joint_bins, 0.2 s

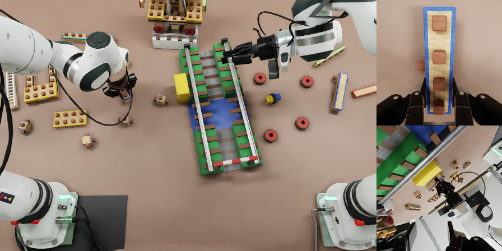R joints 9 13 17 -129 95 125 76, 466 -100 220, 0 93 -37, -81 21 54, 50. L joints -17 18 -11 -139 13 157 -70, 427 290 22, 1 1 -100, 51 -86 0, 32. Camera -93 19 1035, 35 1 -94, 0 -100 -1

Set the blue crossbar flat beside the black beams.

128 128 128 128 128 128 128 144 128 128 128 128 128 128 128 0
